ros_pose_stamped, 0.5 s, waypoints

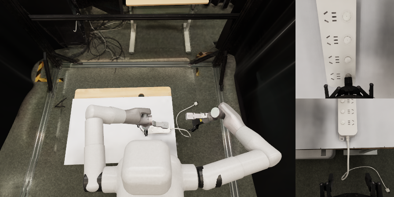R 329 -291 149, -1 50 -86, 100 -1 -1, 69. L 316 11 68, 0 -2 -100, -100 1 0, 0. Camera 12 14 1368, 39 -2 -92, -3 -100 0
right_pose: {position: {x: 0.3286, y: -0.2912, z: 0.1486}, orientation: {x: -0.686, y: -0.680, z: -0.181, w: 0.187}}
right_gripper: {position: 0.0690}
left_pose: {position: {x: 0.3157, y: 0.0112, z: 0.0684}, orientation: {x: 0.704, y: -0.710, z: 0.007, w: 0.006}}
left_gripper: {position: 0.0000}

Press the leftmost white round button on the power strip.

right_pose: {position: {x: 0.3308, y: -0.3079, z: 0.1644}, orientation: {x: -0.686, y: -0.679, z: -0.183, w: 0.184}}
right_gripper: {position: 0.0700}
left_pose: {position: {x: 0.3155, y: 0.0108, z: 0.0687}, orientation: {x: 0.704, y: -0.710, z: 0.007, w: 0.006}}
